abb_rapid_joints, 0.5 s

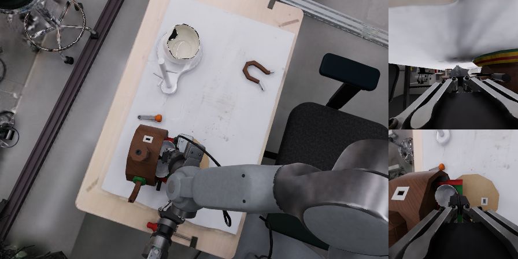R joints 76 67 -134 115 -134 26 22, 479 -241 138, 32 -13 -94, -88 -42 -24, 4. L joints -22 -68 105 -103 103 15 14, 383 -159 36, 24 -85 -47, 96 28 0, 0. Camera 399 -233 1037, 8 -11 -99, -78 -62 1
T_ROB_R: MoveAbsJ [76.1,67.3,-134.2,115.2,-133.5,25.7,21.9], vmax, fine, tool0;
T_ROB_R: g_MoveTo 4.5;
T_ROB_L: MoveAbsJ [-22.1,-67.6,105.2,-103.2,103.3,15.2,13.7], vmax, fine, tool0;
T_ROB_L: g_MoveTo 0.0;

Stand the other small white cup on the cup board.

T_ROB_R: MoveAbsJ [75.5,68.2,-134.7,115.1,-132.7,25.7,20.8], vmax, fine, tool0;
T_ROB_R: g_MoveTo 0.0;
